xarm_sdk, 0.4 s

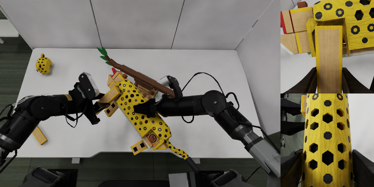R 219 -18 297, 11 87 -49, 35 -49 -80, 62. L 247 117 283, 39 -59 -70, -86 -51 -5, 31. Camera 4 -2 856, 43 -1 -90, 2 -100 2
right.set_servo_cartesian([219.3, -17.9, 297.0, -121.5, -21.0, 5.1])
right.set_gripper_position(536)
left.set_servo_cartesian([247.4, 116.8, 283.0, -176.2, -45.3, -61.8])
left.set_gripper_position(266)

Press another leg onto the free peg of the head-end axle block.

right.set_servo_cartesian([219.6, -18.8, 295.2, -121.4, -20.5, 4.8])
right.set_gripper_position(183)
left.set_servo_cartesian([240.8, 117.3, 283.6, -182.2, -46.1, -53.9])
left.set_gripper_position(0)
